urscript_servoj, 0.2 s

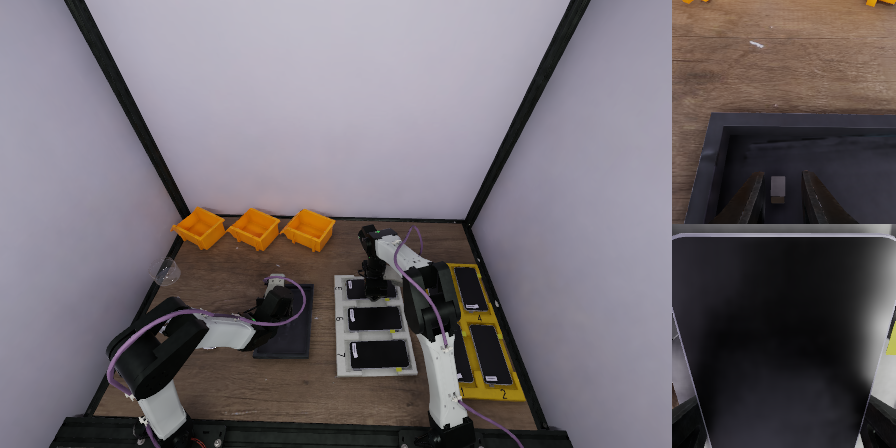R joints 18 133 106 -63 0 104, 422 -170 17, -1 -1 -100, -100 -5 1, 76. L joints -38 104 41 21 -30 -27, 375 130 36, 81 3 -59, 4 -100 1, 18. Camera -83 -48 859, 69 0 -73, 2 -100 1
servoj([0.3115, 2.3176, 1.8546, -1.1074, 0.0048, 1.8222]) # right
rq_move(34) # right
servoj([-0.6648, 1.8214, 0.7072, 0.3611, -0.5322, -0.4747]) # left
rq_move(201) # left

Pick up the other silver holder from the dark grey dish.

servoj([0.3116, 2.3203, 1.8596, -1.1122, 0.0048, 1.8222]) # right
rq_move(138) # right
rq_move(200) # left
